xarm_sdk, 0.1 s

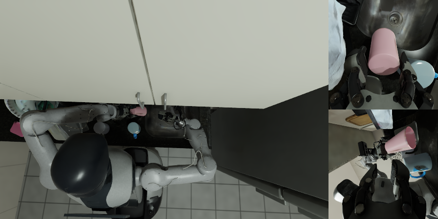R 373 -258 315, 34 94 4, -27 13 -95, 29. L 387 -84 301, 22 -63 -74, -93 -36 3, 63. Camera 158 -301 1424, 22 1 -98, 4 -100 0
right.set_servo_cartesian([372.5, -258.4, 315.1, -87.7, 17.2, -19.0])
right.set_gripper_position(204)
left.set_servo_cartesian([387.3, -84.0, 300.7, 177.7, -42.1, -67.6])
left.set_gripper_position(445)

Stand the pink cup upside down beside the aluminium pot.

right.set_servo_cartesian([373.0, -269.0, 315.4, -87.8, 17.2, -19.4])
right.set_gripper_position(208)
left.set_servo_cartesian([390.7, -82.4, 294.8, 177.9, -33.1, -66.2])
left.set_gripper_position(154)
